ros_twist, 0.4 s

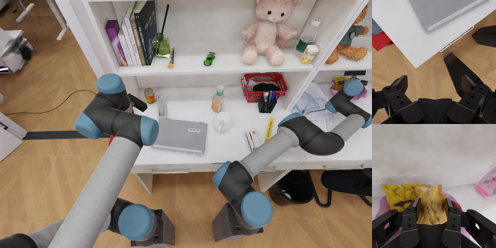R 684 -1066 107, 59 -65 -47, -51 -76 41, 39. L 321 237 301, -3 3 -100, -66 -75 0, 85. Camera -105 31 993, 55 -3 -84, -9 -100 -2

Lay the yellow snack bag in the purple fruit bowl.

right_twist: {linear: {x: 0.001, y: 0.001, z: 0.001}, angular: {x: 0.00, y: 0.00, z: 0.00}}
right_gripper: {position: 0.070}
left_twist: {linear: {x: 0.000, y: 0.000, z: 0.000}, angular: {x: 0.00, y: 0.00, z: 0.00}}
left_gripper: {position: 0.085}
